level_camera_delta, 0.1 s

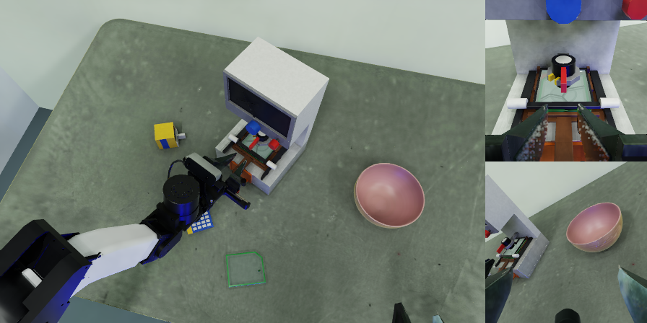R 268 587 6, 0 30 95, 83 54 -17, 88. L -14 680 314, 59 28 76, 79 0 -62, 25. Camera 787, -1 91 42, 100 1 0

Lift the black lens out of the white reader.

L514499517501500500499
